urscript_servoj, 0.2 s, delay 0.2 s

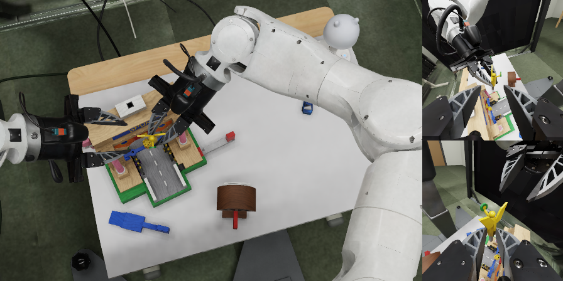R joints -2 -53 -15 -72 52 -25 70, 405 -15 354, -37 73 -58, 78 58 23, 15. L joints 37 -36 -39 -103 -29 16 -67, 397 48 416, -1 -80 -60, -96 18 -23, 44. Camera 83 -37 1230, 31 -8 -95, -26 -96 0
servoj([-0.0422, -0.9271, -0.2620, -1.2608, 0.9026, -0.4443, 1.2265]) # right
rq_move(208) # right
servoj([0.6420, -0.6214, -0.6824, -1.7909, -0.5089, 0.2754, -1.1718]) # left
rq_move(114) # left

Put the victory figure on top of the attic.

servoj([-0.0479, -0.9383, -0.2531, -1.2526, 0.9243, -0.4426, 1.2257]) # right
rq_move(255) # right
rq_move(111) # left
